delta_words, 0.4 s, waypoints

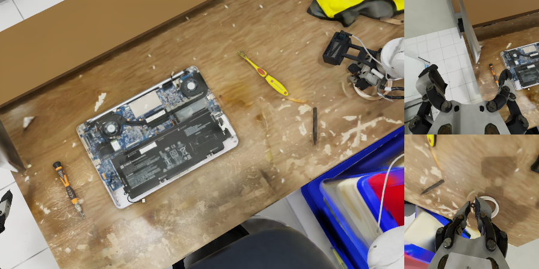R 366 1071 347, -21 97 11, 49 1 87, 10. L -445 922 46, -21 54 82, 97 1 24, 120. Camera 1142, 0 98 19, 100 0 0

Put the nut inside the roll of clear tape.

R right 62 down 23 away 2 tipnear 1 cw 8 tipright 2 close 10
